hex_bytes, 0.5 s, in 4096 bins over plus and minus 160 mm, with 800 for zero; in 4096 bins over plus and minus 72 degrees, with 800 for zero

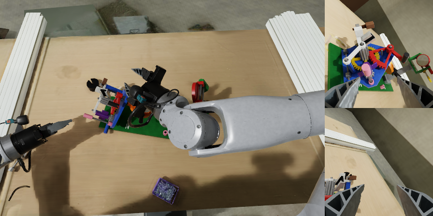R -89 446 324, -62 27 74, 48 -61 63, 42. L -309 603 253, 81 19 56, 43 -83 -34, 49. Camera 757, 0 89 46, 100 0 0

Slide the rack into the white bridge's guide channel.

90BD4546385D7BA8AE807800800800800800800669
